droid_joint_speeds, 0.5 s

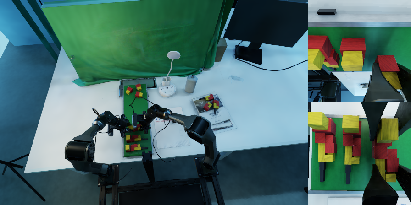R joints 51 111 -81 19 47 -53, 247 82 81, 1 40 -92, 100 3 3, 35. L joints -14 84 -44 -37 50 -78, 237 151 81, 2 -50 -87, 100 3 1, 28. Camera -173 15 1040, 53 -3 -85, -8 -100 -2

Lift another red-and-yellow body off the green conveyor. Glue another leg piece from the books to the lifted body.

[0.04, 0.08, -0.03, 0.00, -0.06, 0.02, 1.00, 0.09, 0.04, 0.07, -0.04, -0.04, 0.16, 1.00]
